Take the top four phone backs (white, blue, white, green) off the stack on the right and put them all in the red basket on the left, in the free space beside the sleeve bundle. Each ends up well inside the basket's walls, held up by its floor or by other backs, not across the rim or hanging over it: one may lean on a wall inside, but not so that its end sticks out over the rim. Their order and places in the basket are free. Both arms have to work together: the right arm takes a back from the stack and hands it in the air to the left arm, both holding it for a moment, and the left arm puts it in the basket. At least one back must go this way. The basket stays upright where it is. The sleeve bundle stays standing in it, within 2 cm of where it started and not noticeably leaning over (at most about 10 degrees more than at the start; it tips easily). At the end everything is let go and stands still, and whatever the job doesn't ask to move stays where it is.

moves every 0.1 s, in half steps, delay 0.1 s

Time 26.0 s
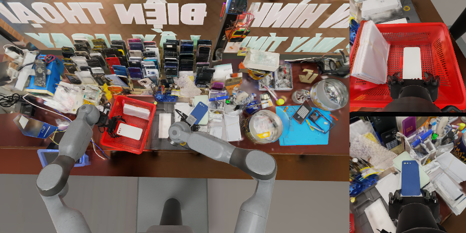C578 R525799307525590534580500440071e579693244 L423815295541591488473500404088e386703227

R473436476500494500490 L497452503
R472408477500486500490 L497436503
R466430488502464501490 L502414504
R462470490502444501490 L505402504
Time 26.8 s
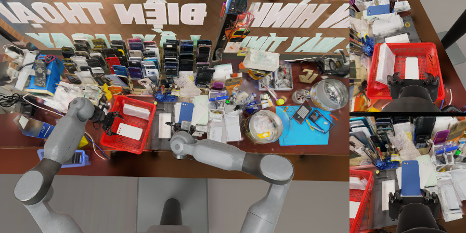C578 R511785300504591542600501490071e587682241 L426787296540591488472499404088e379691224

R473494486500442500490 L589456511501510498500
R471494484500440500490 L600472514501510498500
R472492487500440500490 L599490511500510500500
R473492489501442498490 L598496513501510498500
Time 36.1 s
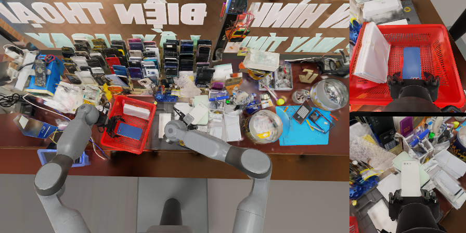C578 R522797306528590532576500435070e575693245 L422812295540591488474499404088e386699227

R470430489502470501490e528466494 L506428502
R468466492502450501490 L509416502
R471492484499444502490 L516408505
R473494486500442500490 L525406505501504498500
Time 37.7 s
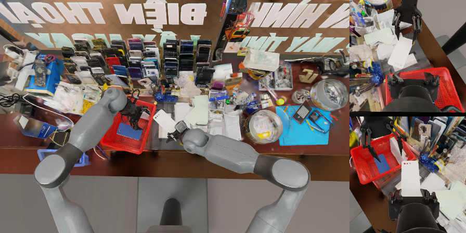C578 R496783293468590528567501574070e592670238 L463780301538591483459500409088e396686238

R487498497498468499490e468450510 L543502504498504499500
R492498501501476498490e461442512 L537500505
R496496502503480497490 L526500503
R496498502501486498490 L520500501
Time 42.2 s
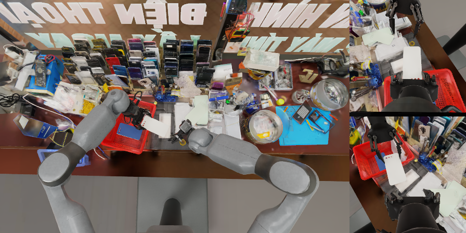C578 R502780294470590531571500570089e586653238 L462784299539590483460499408070e396685238

R518514507497556500500 L414492492500492500490
R518512512500556500500 L414494492502492501490
R518514510500556500500 L411496492502492501490
R517514511499558502500 L415504493500492500490
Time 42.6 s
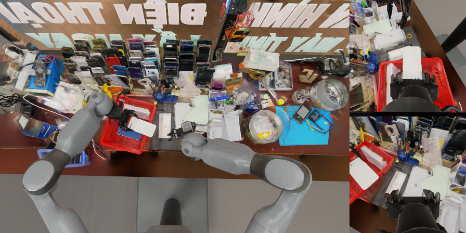C578 R507782297484590540593500537089e585656240 L446783298540591485465499406070e387683232

R519514515499558502500 L414514492500492500490
R520512516500558500500e489564517 L421538492500492500490
R519514515498558499500e490576515 L428558493500492500490
R517518511497560503500 L451570494499494502490
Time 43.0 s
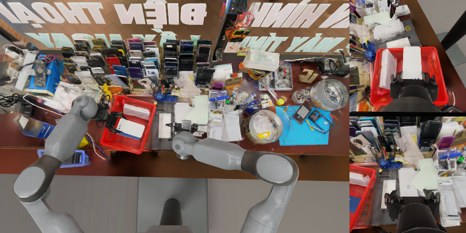C578 R513783301505590543599500489089e580665244 L429788296541590487470500405070e381685227

R519516515499560502500 L461572497
R519514515499558502500e473564511 L480570499
R517512517500558500500e474572510 L490566500
R520540516499548502500 L494556501e513538503
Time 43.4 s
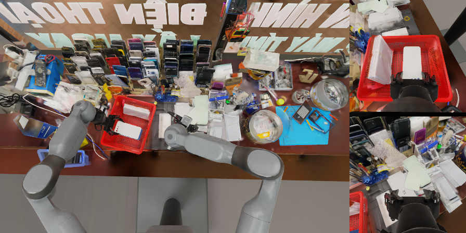C578 R517785305521590538588500452089e576675246 L423801295541590488472500404070e382691227

R521560522499538502500 L494548501e513536500
R525568517497522500500 L497536503
R517564514498508499500e498576490 L497530503
R512548507e507572488 L496520505
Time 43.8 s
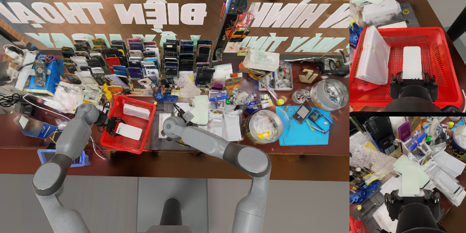C578 R522794309529591531571501430089e571686247 L423811295541591487472499404070e386698228

R508540496 L497512503
R507518498 L497504503
R504506501
hold
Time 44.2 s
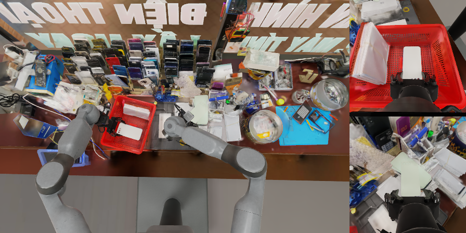C578 R523801310530591530570500429089e571696246 L423814295541591487472499404070e387700229

R504502501
hold
hold
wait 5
R500500500500500500465 L500500500500498500519
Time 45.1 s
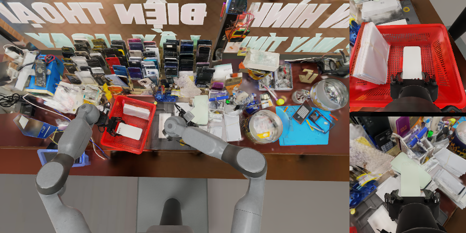C578 R524801311530590530570500429089e571696246 L423814295541591488472499404070e387700229

R500500500500500500465 L500500500500498500519
R500500500500500500475 L500500500500500500517
R500500500500500500485 L501500498500500500505
R500500500500500500485
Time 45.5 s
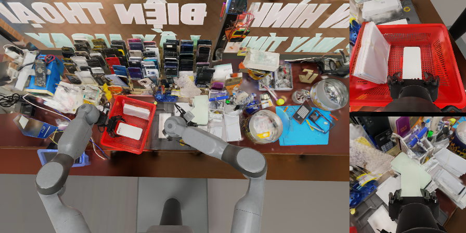C578 R524801311530590530570500429070e571696246 L423814296541591488473500404088e387699228

R500500500500500500485
hold
R492486491 L498490499
R481474482 L500480500
R474434479500496500490 L499460502
R472404480502492501490e520460501 L502446501
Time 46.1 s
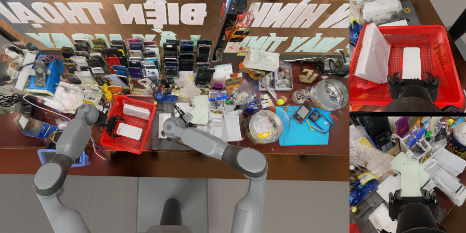C578 R522798308531590530570499429070e572694246 L422812295540591488473499404088e385698228

R468424489503468503490e535466495 L503428503
R466464488500446503490 L507418501
R474488479498442499490 L516410503
R478492482501442498490 L523410503
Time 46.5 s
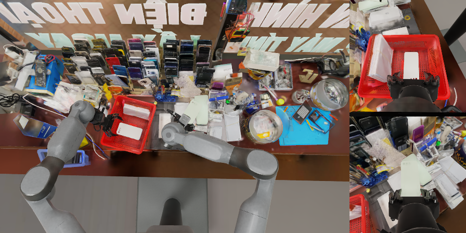C578 R515786305520591537587501451070e578688245 L422797295540591488474499404088e381691225

R475494483500442500490 L543418507501506498500
R478494482500442500490 L558426508501508498500
R477492484500442500490 L576448508500510497500
R478494482501442498490 L589464511501510498500
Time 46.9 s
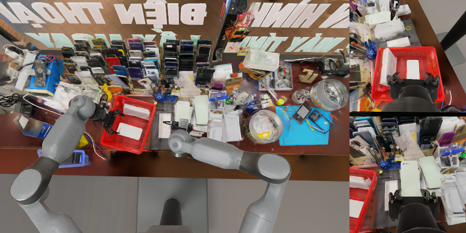C578 R508785302502591542600501494070e586684242 L430782297540591487471500404088e380684226

R477492484501442498490 L592484508500510500500
R478494482498442499490 L593492509500510500500
R477492487500444500490 L590500509500510500500
R477492487501444498490 L586502511498508499500
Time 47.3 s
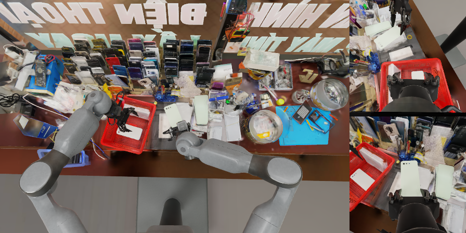C578 R502784298483591539593501538070e592679239 L449779299539591485464500407088e387684232

R477494484501442498490 L576504511498506499500
R477494487500444500490e493442502 L568504509500506500500
R485494493500452500490e481432508 L556504507500506500500
R488490498504454495490 L552504506
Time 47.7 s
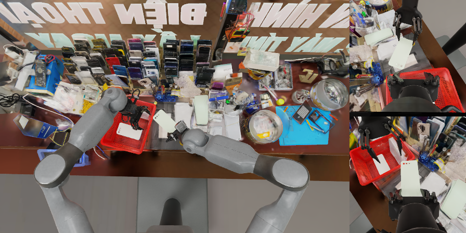C578 R496783293469590529572503569070e593673238 L462780300539591483460500408088e396685238

R488494498503464497490 L539504506500504500500
R490498497501474498490e470454509 L535502505
R493498499501482498490e464446509 L523502503
R496496502503484497490 L517500501
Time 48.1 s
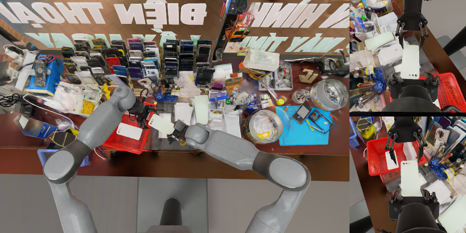C578 R493782292462590520549502587070e589664239 L471780302538591482457500410088e402686241

R497496503501490498490 L509500502
Re490486502 L506500499
Re492488501
Le505492504
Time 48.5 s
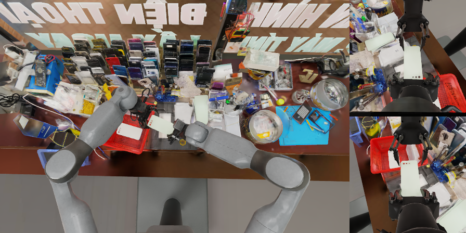C578 R493782292462591518544501590070e586660240 L472780302538591482457500410088e403686242

Le505492504
hold
L506498499
L506498499
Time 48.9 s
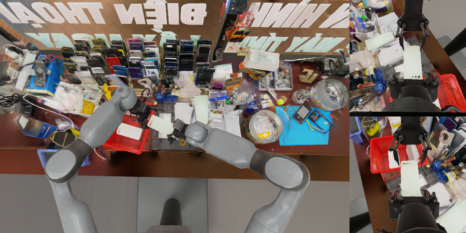C578 R493782292462591518544500590070e585659240 L472781302538591482458500409088e403685242

hold
hold
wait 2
L503508497
L505516494500498500500
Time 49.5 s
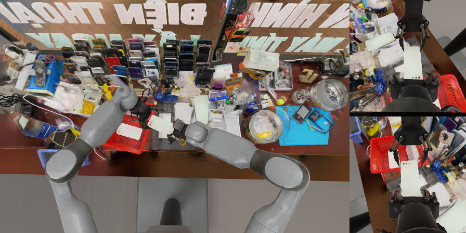C578 R493782292462591518544500590070e585659240 L473781302538591482457500410088e404685242

L505520491
Re476470504 L502520488497496500500
Re476470504 L498512493500496500460
R504500501 L499506494500500500460
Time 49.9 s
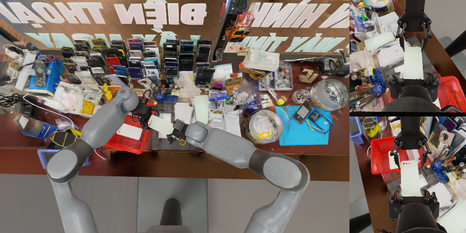C578 R492782292461590518545502589070e584657240 L474783301538591483459500409088e404686242

L495504496499500502460
L496504499499500502460
L496504499500500500460
L496504499500500500460
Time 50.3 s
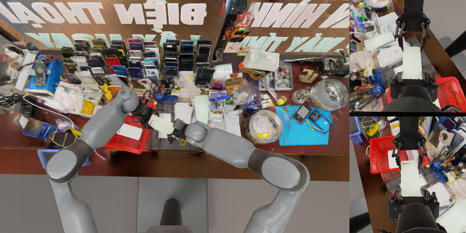C578 R493782292462591519545500589070e582655240 L474783301539591483459500409070e403686242

L496504499
L496504499
R500500497500500500520 L496504499
R500500497500500500520 L496504499
R500500500500500500516 L496502499
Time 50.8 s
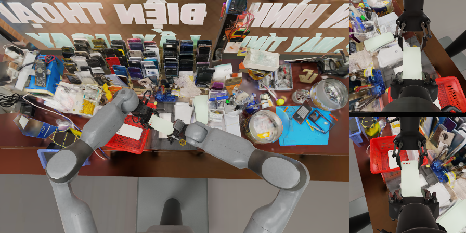C578 R493782292462591518544500590080e582655240 L474784300539590483459500409070e403686242

R502500504
R502500504
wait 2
R508496499 L481498498500498500490
R517490495 L464498497
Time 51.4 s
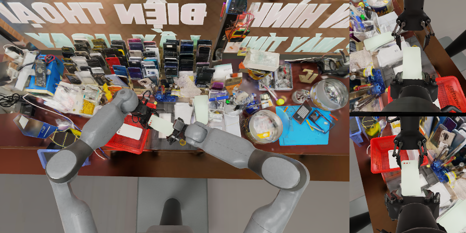C578 R493782292462591518544500590089e583655240 L473784300539590483459500409070e402686241

R531484487 L427496495500494500490
R544478481e520458475 L404492491500492500490
R546476481e519452474 L381492491499490502490
R547476484 L378492488500490500490
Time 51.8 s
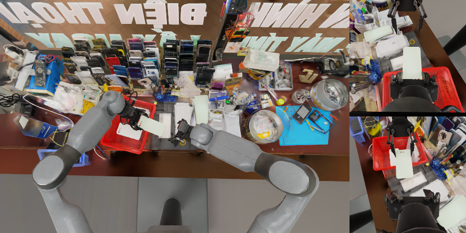C578 R497779290461590518544501590089e586651238 L460784299540590484463500407070e394685237

R535482485 L378504488500490500490
R529486487 L375516486500490500490
R520490491e504476485 L398552489500492500490
R515492494e498476490 L412586490499492502490
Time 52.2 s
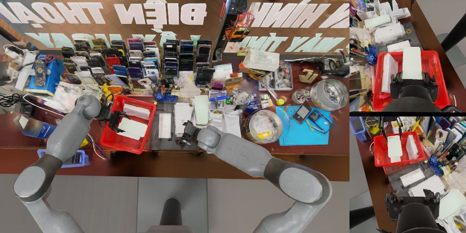C578 R505775287462590519544500590089e590646233 L432785297541590488470501405070e382685227

R509496495 L451602491
R501498496 L474600497
R501500496 L497582500
L497568500e522546508
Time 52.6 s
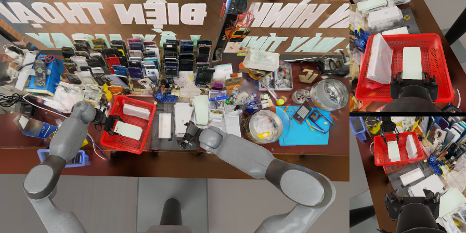C578 R506774286462591519544500590089e590643232 L423804295541590488472500404070e383693227

Re489488501 L496544502e514536501
Re486486501 L502528501
L503512505
L505504504
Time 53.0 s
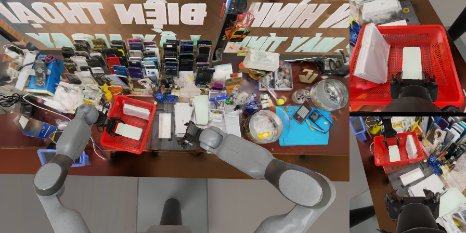C578 R506774286462590519544500590089e588642232 L422813295541591488473499404070e386699228

L505500504500500500520
L503500503500500500520
L503500503500500500517
L503500503500500500505
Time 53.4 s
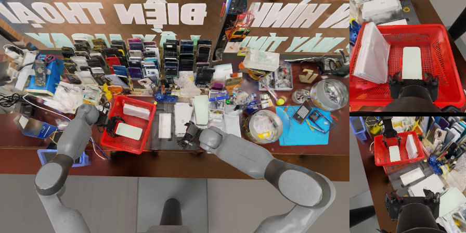C578 R506774286462591519544500590089e588641232 L422813295541591488473499404086e387700228

hold
L504500501
hold
L503482500
L503466500
L502434504
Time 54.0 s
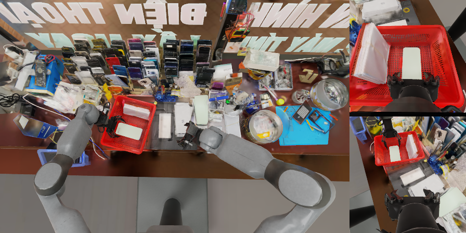C578 R506774286462591519544500590089e588641232 L422812295540591488473499404088e386698228

L502414504
L506406505
L506410502
L507426501
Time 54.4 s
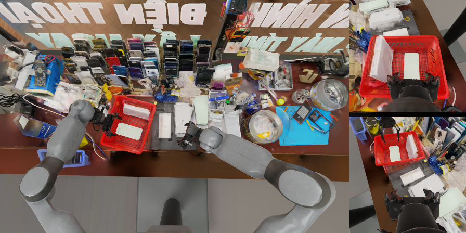C578 R506774286462591519544500590089e588641232 L422798295540591488473499404088e381692225

L506438502
Re490492502 L504458501
Re489492501 L502470501
L501486498
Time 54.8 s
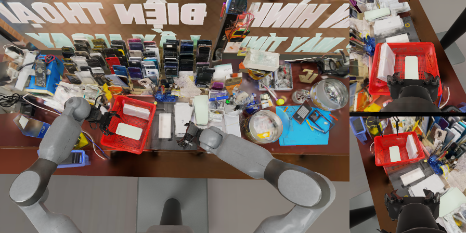C578 R506774286462590519544500590089e587641232 L423785296540591488473499404088e378686223

L502494501
hold
hold
hold
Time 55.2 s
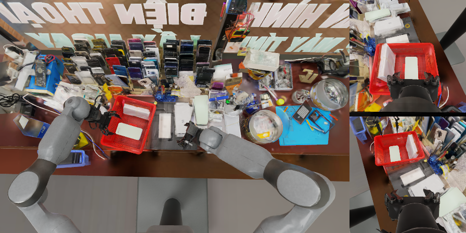C578 R506774286462591519544500590089e587640232 L423784295540591488473499404088e377686223

hold
hold
hold
hold
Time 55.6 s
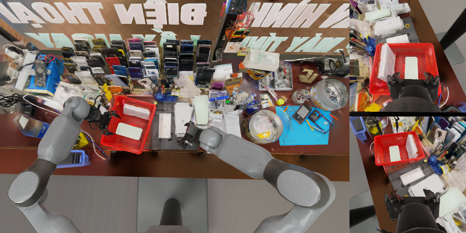C578 R506774286462591519544500590089e587640232 L423784295540591488473499404088e377686223

hold
hold
hold
hold
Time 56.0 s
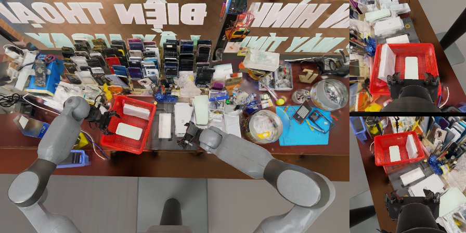C578 R506774286462591519544500590089e587640232 L423784296541591488473499404088e377686223

hold
hold
hold
hold
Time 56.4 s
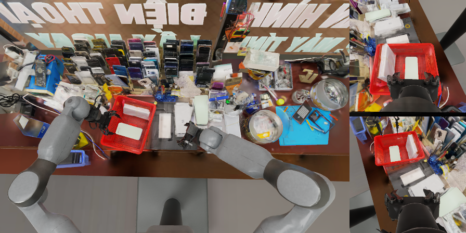C578 R506774286462591519544500590089e587640232 L423784296541591488473499404088e377686223

done
